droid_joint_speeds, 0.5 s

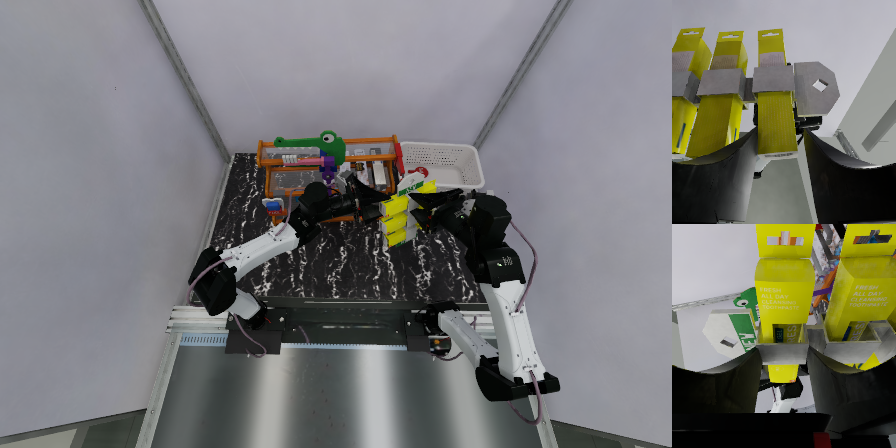R joints 10 47 68 -38 -18 85, 244 -172 394, 84 46 -29, -26 -13 -96, 47. L joints -46 86 65 26 29 -107, 242 -98 391, 28 -96 9, 20 15 97, 48. Camera -152 17 975, 49 2 -87, 3 -100 -1

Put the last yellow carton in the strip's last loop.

[0.00, -0.01, -0.02, 0.01, 0.00, 0.01, 0.99, 0.08, -0.15, -0.13, 0.02, 0.07, -0.02, 0.44]
